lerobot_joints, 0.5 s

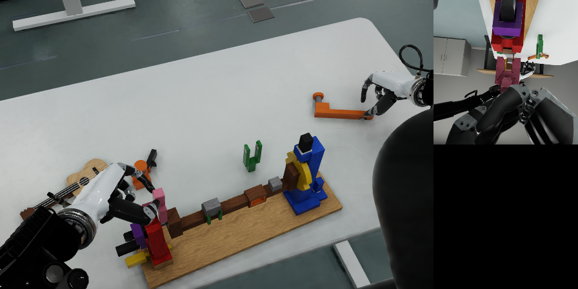R joints 69 -35 -24 41 -47 -4 4, 563 -332 39, 18 65 -74, 97 -23 4, 31, tips -46 121 179, -51 175 197, -52 124 145, -72 130 134, -91 136 124. L joints -57 74 -18 -127 40 11 25, 353 173 222, 6 -91 -40, 99 11 -8, 15, tips 52 116 185, 55 168 196, 55 125 144, 76 130 135, 96 133 126. Camera -14 172 858, 56 -15 -82, -26 -97 0
{"right_j1.pos": 68.9, "right_j2.pos": -34.8, "right_j3.pos": -24.3, "right_j4.pos": 41.0, "right_j5.pos": -47.4, "right_j6.pos": -3.9, "right_j7.pos": 4.1, "right_grip.pos": 33, "right_thumb_x.pos": -46.3, "right_thumb_y.pos": 121.2, "right_thumb_z.pos": 179.2, "right_index_x.pos": -51.3, "right_index_y.pos": 174.6, "right_index_z.pos": 196.6, "right_middle_x.pos": -52.4, "right_middle_y.pos": 124.5, "right_middle_z.pos": 144.9, "right_ring_x.pos": -71.6, "right_ring_y.pos": 130.1, "right_ring_z.pos": 133.8, "right_little_x.pos": -90.9, "right_little_y.pos": 136.1, "right_little_z.pos": 123.7, "left_j1.pos": -57.3, "left_j2.pos": 73.7, "left_j3.pos": -18.5, "left_j4.pos": -126.8, "left_j5.pos": 39.8, "left_j6.pos": 11.3, "left_j7.pos": 24.6, "left_grip.pos": 16, "left_thumb_x.pos": 51.8, "left_thumb_y.pos": 116.1, "left_thumb_z.pos": 185.0, "left_index_x.pos": 55.0, "left_index_y.pos": 168.5, "left_index_z.pos": 195.5, "left_middle_x.pos": 55.0, "left_middle_y.pos": 125.0, "left_middle_z.pos": 144.0, "left_ring_x.pos": 75.9, "left_ring_y.pos": 129.7, "left_ring_z.pos": 135.3, "left_little_x.pos": 96.2, "left_little_y.pos": 133.3, "left_little_z.pos": 126.4}

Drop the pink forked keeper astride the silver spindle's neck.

{"right_j1.pos": 68.9, "right_j2.pos": -34.8, "right_j3.pos": -24.3, "right_j4.pos": 41.0, "right_j5.pos": -47.4, "right_j6.pos": -3.9, "right_j7.pos": 4.1, "right_grip.pos": 31, "right_thumb_x.pos": -46.4, "right_thumb_y.pos": 120.9, "right_thumb_z.pos": 179.3, "right_index_x.pos": -51.2, "right_index_y.pos": 174.9, "right_index_z.pos": 196.6, "right_middle_x.pos": -52.4, "right_middle_y.pos": 124.5, "right_middle_z.pos": 144.9, "right_ring_x.pos": -71.6, "right_ring_y.pos": 130.1, "right_ring_z.pos": 133.8, "right_little_x.pos": -90.9, "right_little_y.pos": 136.1, "right_little_z.pos": 123.7, "left_j1.pos": -56.6, "left_j2.pos": 73.7, "left_j3.pos": -18.2, "left_j4.pos": -127.6, "left_j5.pos": 39.6, "left_j6.pos": 12.4, "left_j7.pos": 24.3, "left_grip.pos": 0, "left_thumb_x.pos": 51.8, "left_thumb_y.pos": 116.0, "left_thumb_z.pos": 185.0, "left_index_x.pos": 54.9, "left_index_y.pos": 168.3, "left_index_z.pos": 195.5, "left_middle_x.pos": 55.0, "left_middle_y.pos": 125.0, "left_middle_z.pos": 144.0, "left_ring_x.pos": 75.9, "left_ring_y.pos": 129.7, "left_ring_z.pos": 135.3, "left_little_x.pos": 96.2, "left_little_y.pos": 133.3, "left_little_z.pos": 126.4}
